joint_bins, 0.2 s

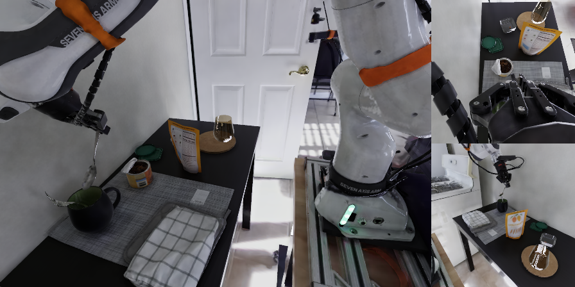R joints 28 28 -5 -87 -31 99 -57, 626 119 270, -1 -58 -81, -100 2 0, 14. Camera 183 508 534, 28 -80 -54, -95 -31 -4

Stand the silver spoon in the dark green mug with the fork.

142 137 127 133 104 124 124 1
